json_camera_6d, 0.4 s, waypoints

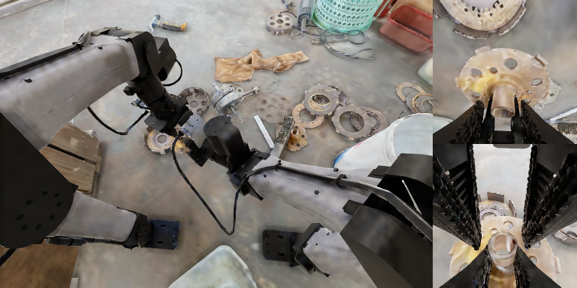R -85 -20 513, -71 -28 65, 57 -76 29, 23. L -101 -36 500, 25 51 82, 56 -77 31, 38. Camera 554, -3 -38 -92
{"right": {"position": [-0.085, -0.020, 0.513], "rotation": [-0.412, -0.580, -0.702, 0.575, -0.764, 0.293], "gripper": 0.023}, "left": {"position": [-0.101, -0.036, 0.500], "rotation": [-0.789, -0.386, 0.478, 0.563, -0.766, 0.311], "gripper": 0.038}}

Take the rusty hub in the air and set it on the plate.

{"right": {"position": [-0.086, -0.021, 0.513], "rotation": [-0.410, -0.579, -0.705, 0.575, -0.764, 0.293], "gripper": 0.000}, "left": {"position": [-0.101, -0.037, 0.500], "rotation": [-0.790, -0.387, 0.476, 0.561, -0.768, 0.307], "gripper": 0.031}}
